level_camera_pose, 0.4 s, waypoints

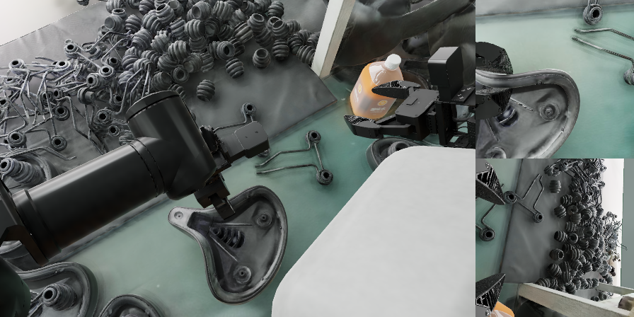R 247 651 421, -58 59 56, 71 3 71, 92. L -24 754 228, 24 97 -6, 41 -16 -90, 17. Camera 873, 0 91 41, 100 0 0
R562663355442559556571503571092 L494688307524597494541484410017

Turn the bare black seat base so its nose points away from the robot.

L504690309516597483493484401000
